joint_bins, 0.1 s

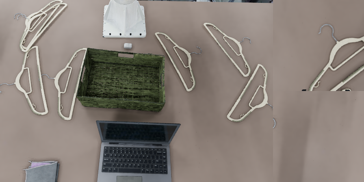R joints 88 -106 106 -93 133 -10, 357 -828 207, -8 -3 -100, 17 -99 2, 88. L joints -80 -85 -98 -98 -133 -25, 464 761 183, 0 4 -100, 18 -98 -4, 66. Camera 855 -11 824, -42 7 -91, 5 100 5

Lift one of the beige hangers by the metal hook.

128 128 128 128 128 128 255 132 124 135 120 129 96 111
